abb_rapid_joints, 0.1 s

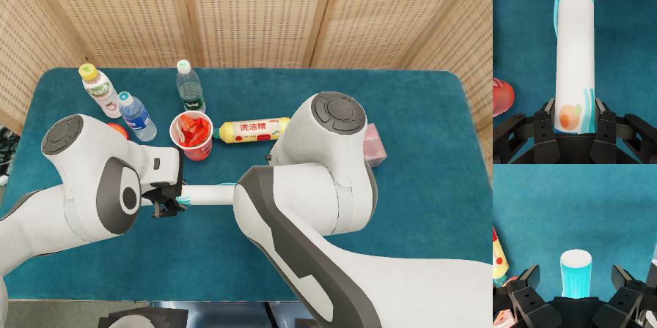R joints 20 -20 6 -155 17 138 55, 352 -52 201, -1 18 -98, -100 -5 0, 85. L joints -13 -23 4 -166 -29 144 54, 337 151 157, 3 -31 -95, -100 -8 0, 44. Camera 147 -15 861, 36 3 -93, 7 -100 0
T_ROB_R: MoveAbsJ [20.4,-19.9,5.8,-155.0,17.3,137.9,55.1], vmax, fine, tool0;
T_ROB_R: g_MoveTo 84.8;
T_ROB_L: MoveAbsJ [-13.1,-22.8,3.5,-166.2,-28.6,144.5,53.8], vmax, fine, tool0;
T_ROB_L: g_MoveTo 44.2;

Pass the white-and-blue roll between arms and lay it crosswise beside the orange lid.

T_ROB_R: MoveAbsJ [18.3,-23.8,3.5,-155.4,15.4,133.7,52.8], vmax, fine, tool0;
T_ROB_R: g_MoveTo 85.0;
T_ROB_L: MoveAbsJ [-9.4,-24.5,6.5,-167.1,-25.3,142.4,57.3], vmax, fine, tool0;
T_ROB_L: g_MoveTo 4.6;
